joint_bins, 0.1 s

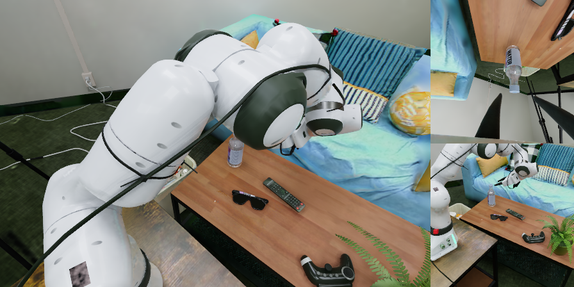R joints -19 42 7 -91 47 95 86, 599 71 224, -21 84 -50, -97 -25 0, 72. Camera 11 -260 808, 53 47 -71, 66 -75 1

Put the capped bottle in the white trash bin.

129 128 129 125 129 131 127 212
